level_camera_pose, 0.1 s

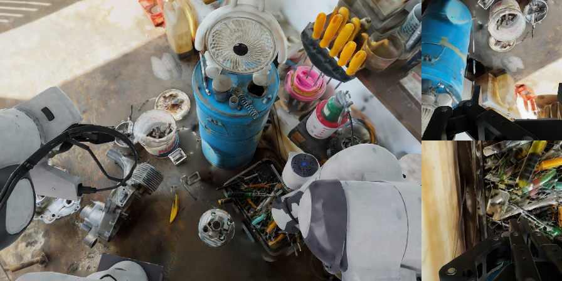R 280 1024 203, 13 99 0, -86 12 -49, 7. L -269 543 248, 10 87 48, -98 2 17, 88. Camera 1286, -1 93 37, 100 1 0
R570756301513599500414512451007 L433636312510587548402502517088

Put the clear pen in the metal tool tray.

R573778303516599503416515448000
